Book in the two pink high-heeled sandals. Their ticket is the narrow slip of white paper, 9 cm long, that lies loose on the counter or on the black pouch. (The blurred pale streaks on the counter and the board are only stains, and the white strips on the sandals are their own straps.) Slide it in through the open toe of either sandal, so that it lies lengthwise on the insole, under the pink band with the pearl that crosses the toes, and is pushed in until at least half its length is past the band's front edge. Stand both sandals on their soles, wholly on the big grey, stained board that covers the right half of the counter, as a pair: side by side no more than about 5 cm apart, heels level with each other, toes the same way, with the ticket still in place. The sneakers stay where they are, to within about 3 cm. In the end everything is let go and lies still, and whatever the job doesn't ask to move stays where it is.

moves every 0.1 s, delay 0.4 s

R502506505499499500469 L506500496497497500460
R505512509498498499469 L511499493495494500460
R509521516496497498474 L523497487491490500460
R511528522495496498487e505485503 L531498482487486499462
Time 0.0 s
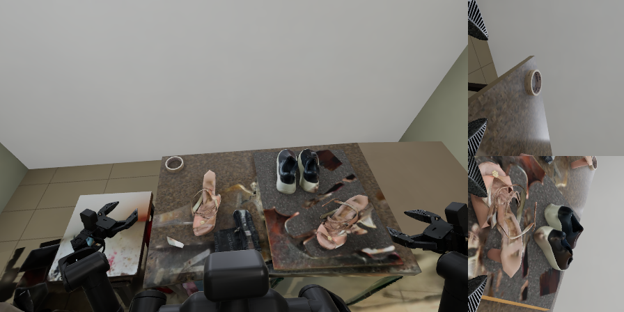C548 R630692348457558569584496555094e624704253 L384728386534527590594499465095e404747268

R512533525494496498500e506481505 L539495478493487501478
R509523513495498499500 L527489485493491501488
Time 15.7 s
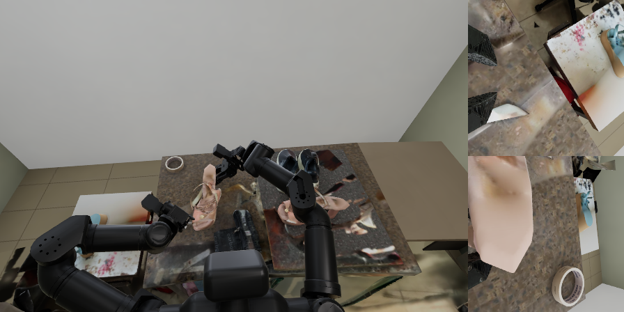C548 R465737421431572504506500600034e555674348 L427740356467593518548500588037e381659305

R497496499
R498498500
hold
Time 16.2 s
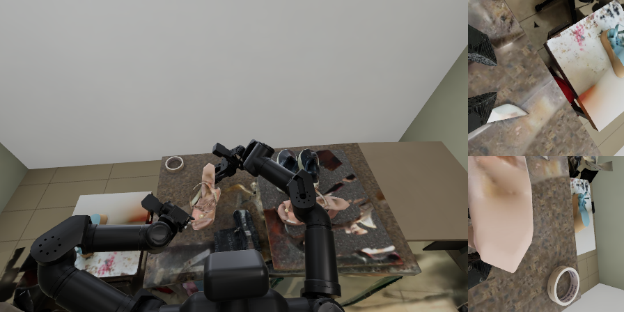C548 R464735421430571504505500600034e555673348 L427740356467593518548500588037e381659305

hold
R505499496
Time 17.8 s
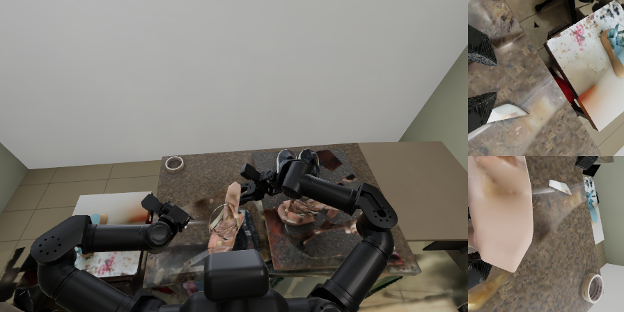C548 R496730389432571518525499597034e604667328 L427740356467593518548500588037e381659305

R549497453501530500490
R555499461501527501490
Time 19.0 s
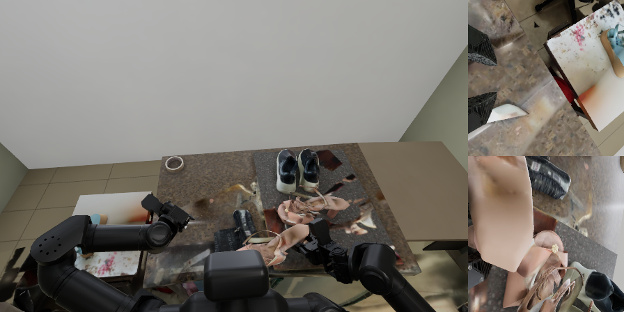C548 R561730347473571565592498540034e624693246 L427740356467593518548500588037e381659305

R555501505501510501490e492499484
R544506502499508501490 L505501505501499501500
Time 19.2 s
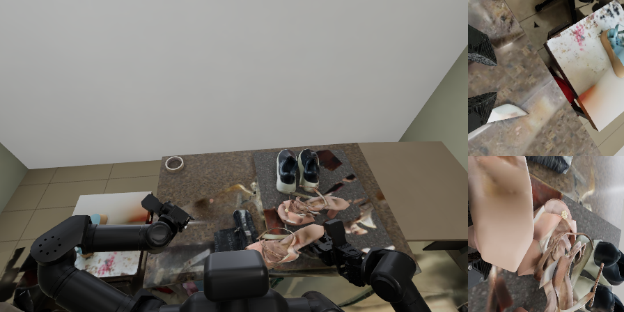C548 R575731348479571567595498531034e620699240 L427740356467593518548500588037e381659305

R535508502499506501490 L510502510502497503500
R524513508499504500490 L517504516503495507500
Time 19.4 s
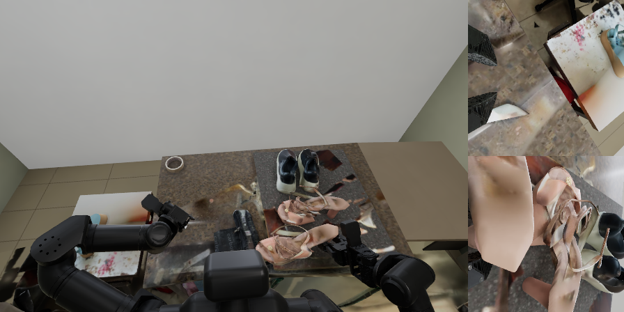C548 R588731349484571569597498524034e617703237 L427740356467593518548500588037e381659305

R518515513500503500490e502489497 L522505520503494509500
R509516514e503486497 L523505519503495508500
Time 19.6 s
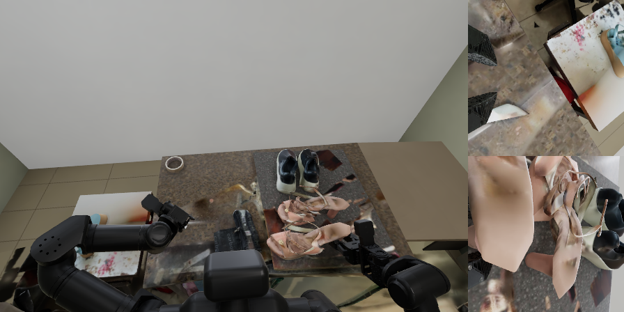C548 R599731350489570571598499517034e616703234 L427740356467593518548500588037e382659306

R504522507 L521505518503496507500
R500518504 L515504513502497505500
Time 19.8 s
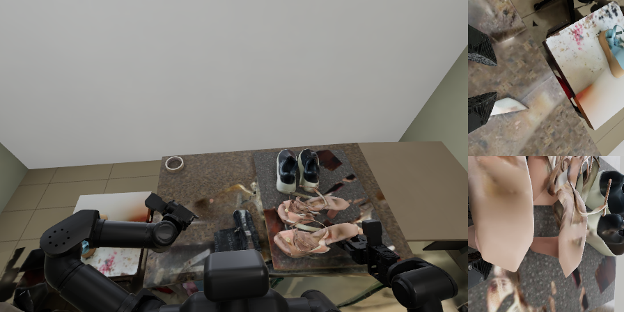C548 R606733350491570570599499514034e615704234 L430741359463591519545499589037e387657312

R499513502 L510502508501498504500
R500508500 L504501503
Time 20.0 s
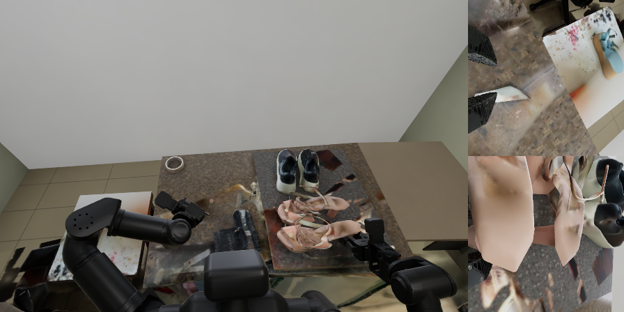C548 R609735354493569572599498512034e616703234 L434741363457588520541499591037e397655321

R500505499
R501504498
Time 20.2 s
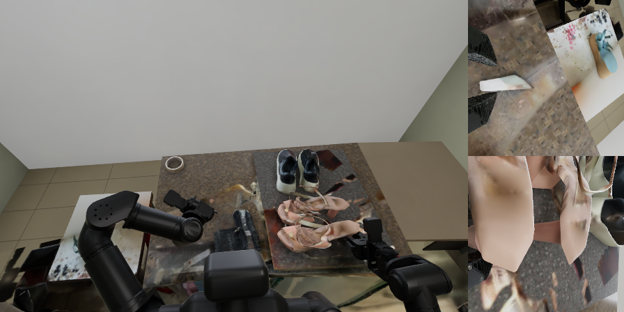C548 R610738355493570571599499512034e616702234 L438742366452585521538499592037e405655327

R501503498
R501503498
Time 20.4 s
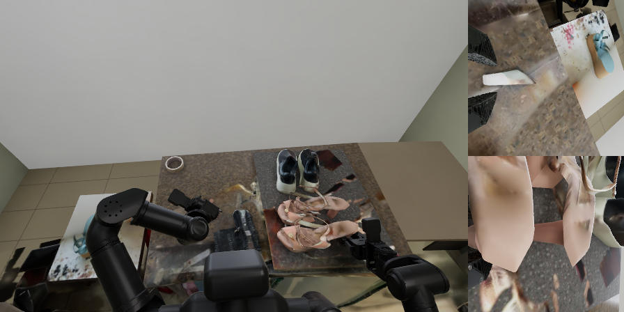C548 R610740356492570571599499512034e616702234 L440742367450584521538499593037e410654329

R501503498
R500503498
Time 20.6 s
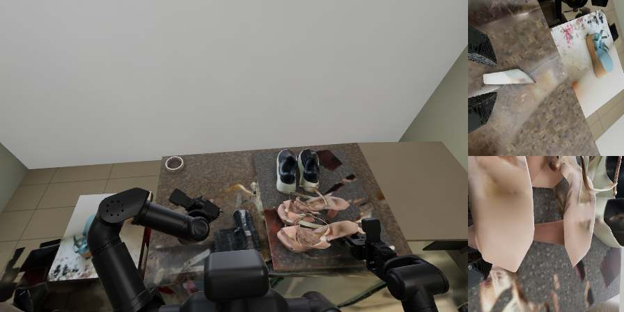C548 R610740356492570571599499512034e616702234 L440742367450584521537499593037e410654329

R500503499
R500502499
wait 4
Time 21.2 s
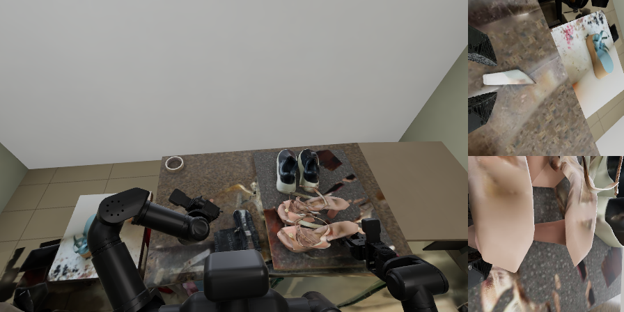C548 R610741356492570571599499512034e616702234 L440742367450584521537499593037e410654329

R500500499500500500531
R500499499500500500531
R500498499500500500527
R500498500500500500512
R501493495
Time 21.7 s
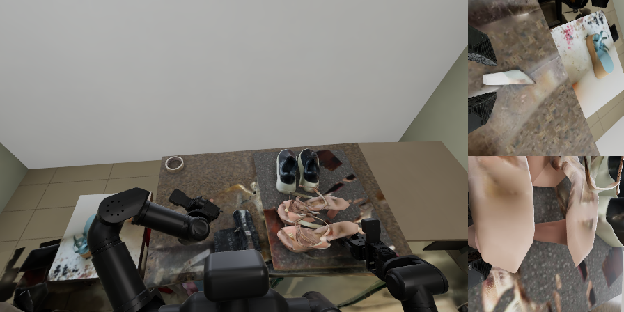C548 R610741356492570571599499512035e616702234 L440742367450584521537499593037e410654329

R502488490
R504479481 L499509501500496500500
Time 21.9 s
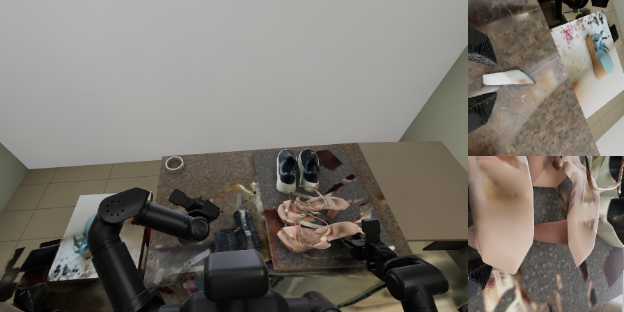C548 R610741355492571570599499512056e616702234 L440742367450584521537499593037e410654329

R505473474 L498518501500492500500
R508468470e486483473 L499521501499494500500
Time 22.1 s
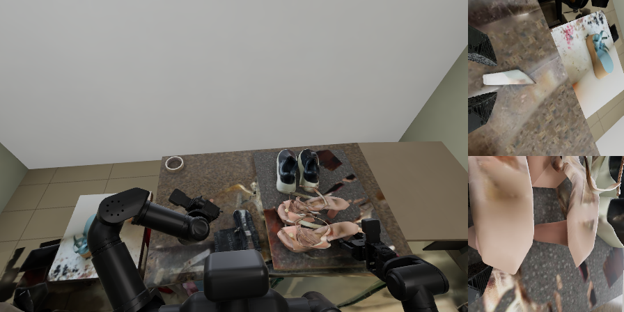C548 R609740355492571570599499512063e616702234 L440742367450584521537499593037e410654329

R508466468e483478470 L499519501499496500500
R509472470 L499515501
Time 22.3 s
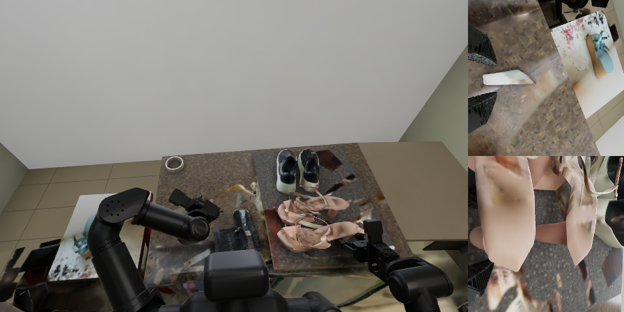C548 R609738352492571570599499513063e615701232 L440743367450584520536499593037e411655330

R508477476 L500513500
R504483485e487482482 L500507500500500500463
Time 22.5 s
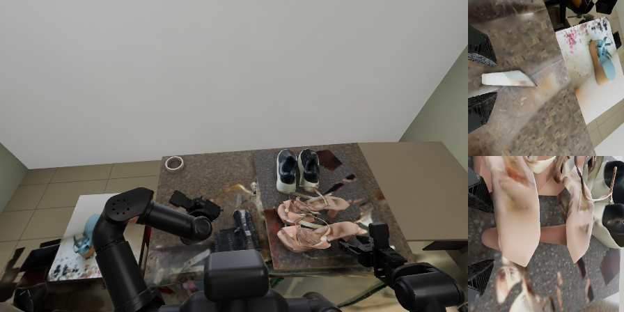C548 R610732346491571570599500513063e613699228 L439747368449584517531499595037e412657332

R503488490e487480483 L500503501500500500463
R503497492 L500501501500500500473
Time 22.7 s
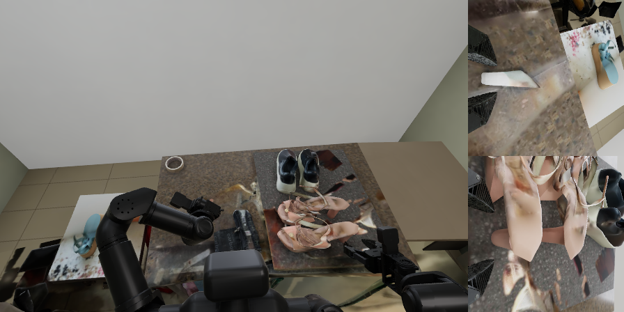C548 R611725340491571570599500513063e610696223 L439750368448584515528500596037e413660333

R502499498 L500502499500500500483
L500502499500500500483
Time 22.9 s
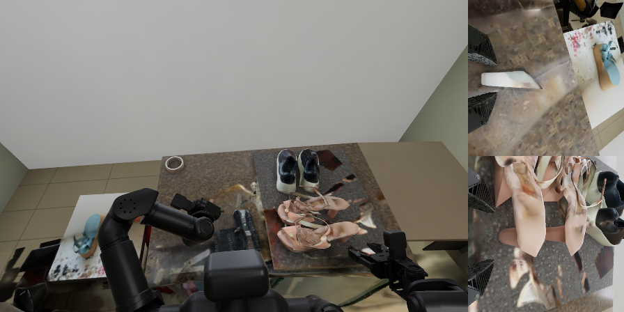C548 R612721336492570570599499513063e607693220 L439752368448584515528500596032e414662334

L500502499499501500483
L500502499
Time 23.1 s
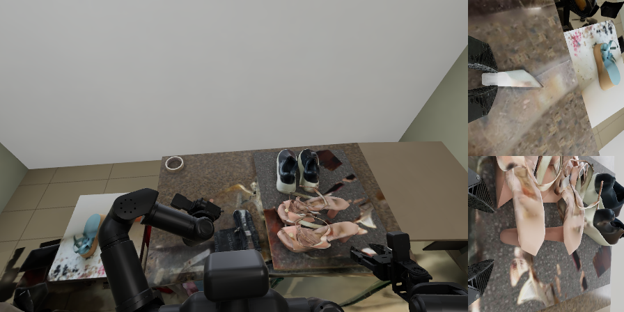C548 R612719334492571570599499512063e605690217 L439752368448584515527499596018e414662334

L500502499
L500502499
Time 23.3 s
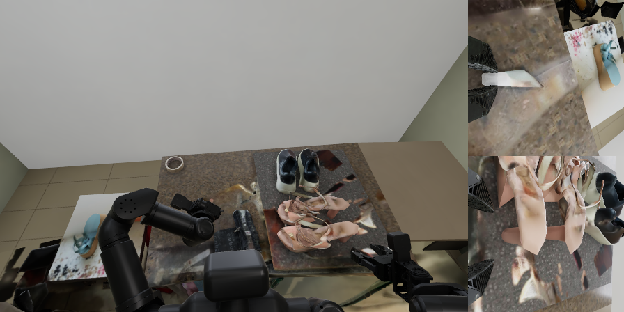C548 R612719334492571570599499512063e605689217 L439752368448584515527499596018e414662334

L500502499
L500502499
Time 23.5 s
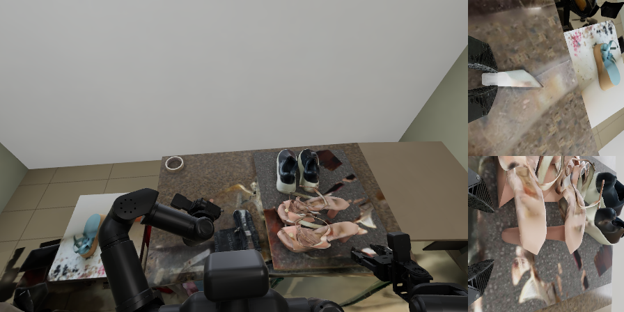C548 R612719334492571570599499512063e605689217 L439752368448584515527499596018e414662334

L500502499
L500502499
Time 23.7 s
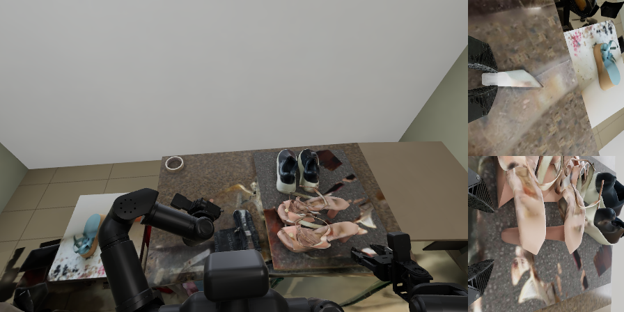C548 R612719334492571570599499512063e605689217 L439752368448584515527499596018e414662334

L500502499
L500502499
L502494498500504500490
L504486498499507500490
L509474498500513500490
L513466498501519500490
L520469497501526500490
L525474496500531499490
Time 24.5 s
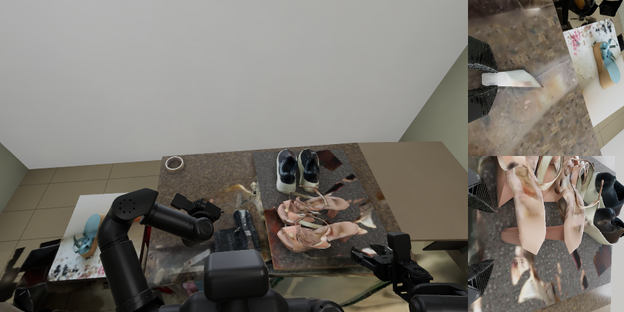C548 R612719334492571570599499512063e605689217 L439751368449584516531501595018e413660333

L530481493499537499490
L533485492500541499490
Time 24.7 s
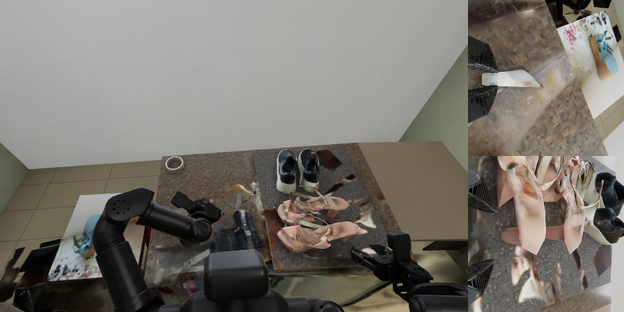C548 R612719334492571570599499512063e605689217 L441746367450584521541501591018e411656331

L534487490500542500490
L534487490500542500490
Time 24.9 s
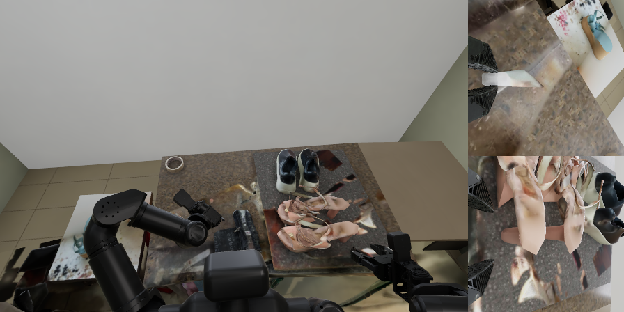C548 R612719334492571570599499512063e605689217 L446741366456584530559502581018e407652327

L536487490500541499490
L538487489500541499490
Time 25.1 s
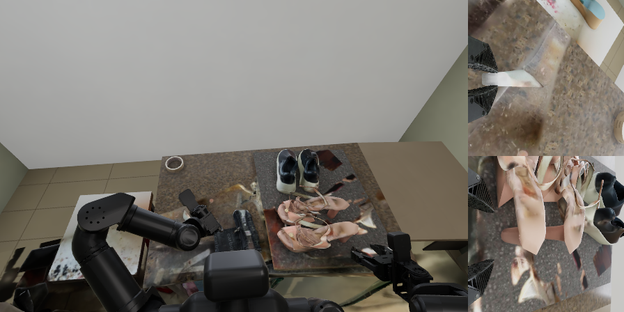C548 R612719334492571570599499512063e605689217 L453738364467585541580502560018e402649322

L541487490500541499490
L543487490500540500490
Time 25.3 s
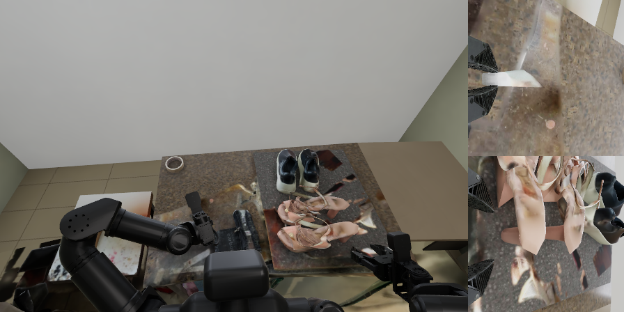C548 R612719334492571570599499512063e605689217 L460736361481585548595503532018e396648316

L544488489501539500490
L545490489501539500490e514493511
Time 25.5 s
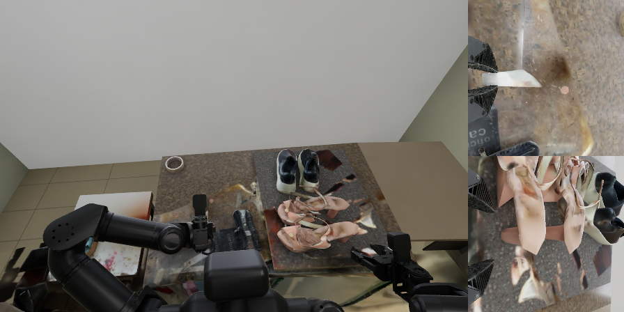C548 R612719334492571570599499512063e605689217 L468734358497586551600503501018e391647311

L546492487500539500490
L549493486499539500490
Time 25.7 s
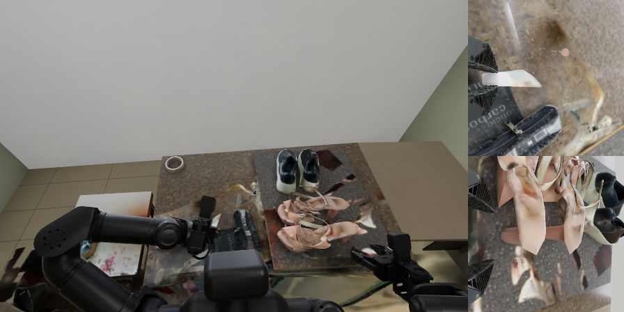C548 R612719334492571570599499512063e605689217 L477732355514587548595502470018e390646309

L547495486499536500490
L544495487500532500490
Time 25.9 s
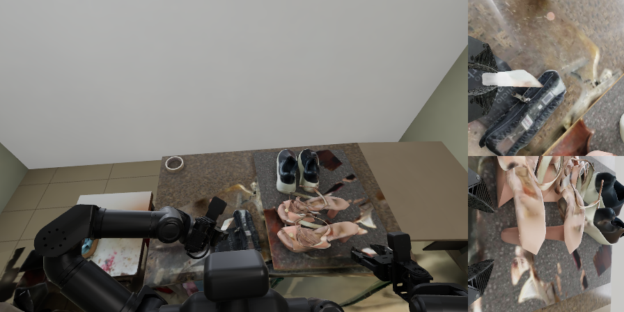C548 R612719334492571570599499512063e605689217 L487731352527587542582502443018e392645310

L536497488500526500490
L530497490499521500490
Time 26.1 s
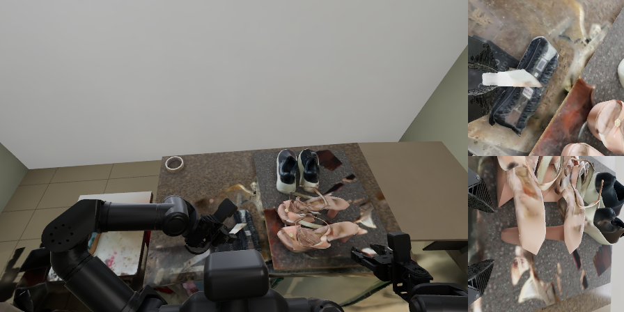C548 R612719334492571570599499512063e605689217 L497729348538587531562501422018e397643313

L520498494499514500490
L514498497500509500490
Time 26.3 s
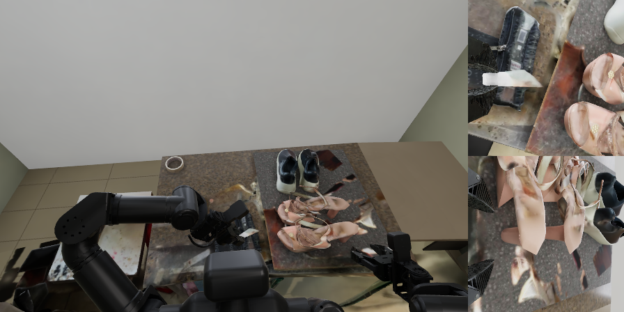C548 R612719334492571570599499512063e605689217 L506728345545587520540501408018e403643318

L507499498500504500490e506496501
L502500499
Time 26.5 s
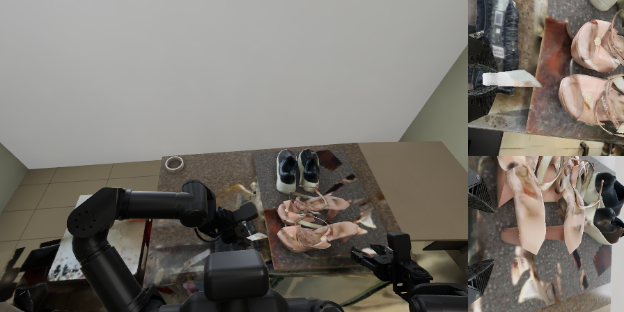C548 R612719334492571570599499512063e605689217 L513728343548587511523500403018e408643322

hold
hold
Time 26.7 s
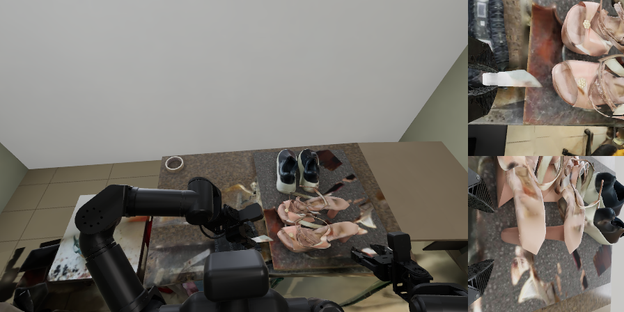C548 R612719334492571570599499512063e605689217 L517727342549587506514500401018e411643324

hold
hold
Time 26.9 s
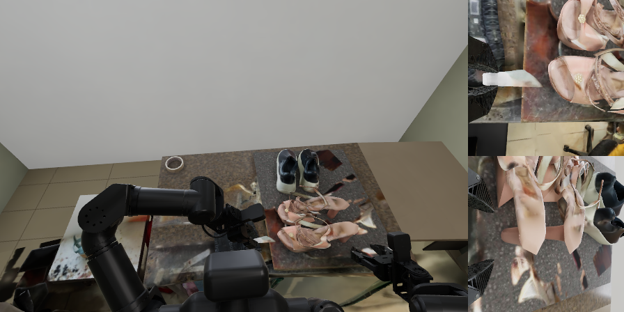C548 R612719334492571570599499512063e605689217 L518727341549587505512499401018e413643324

hold
hold
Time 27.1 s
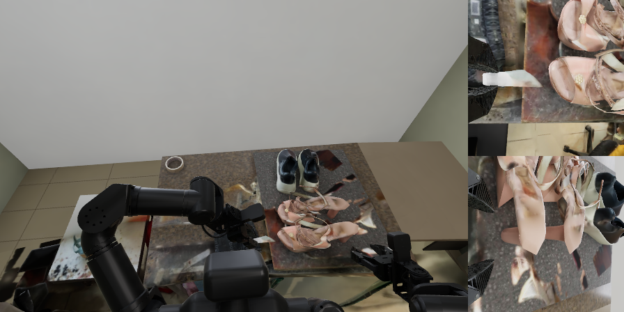C548 R612719334492571570599499512063e605689217 L518727341549587505512499401018e413642324

hold
L507499501501501500490
L514500501
L524500503
L530501503
L533502504
L532502504
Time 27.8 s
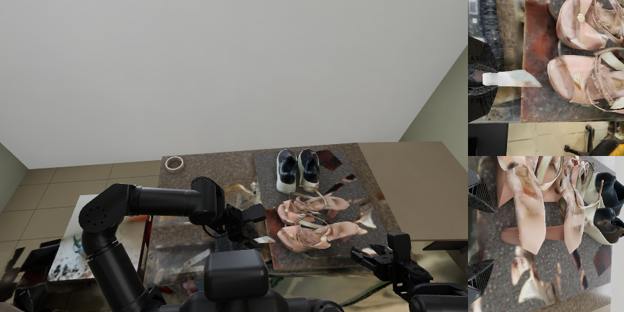C548 R612719334492571570599499512063e605689217 L519727341549587505511500401018e414642324

L532501504
L532501504
